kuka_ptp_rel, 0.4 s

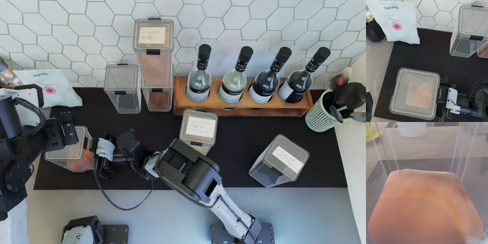R joints 54 134 65 51 -32 -10, 249 270 36, 4 96 -27, 100 -4 -1, 98. L joints 10 60 90 -76 0 0, 236 273 356, 69 12 -72, 18 -98 0, 98. Camera 5 -6 881, 41 -4 -91, -1 -100 4

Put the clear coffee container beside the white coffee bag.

R: PTP_REL {A1 -0.05, A2 0.11, A3 0.54, A4 -0.45, A5 -0.03, A6 -0.01}
L: GRIP(98.2)
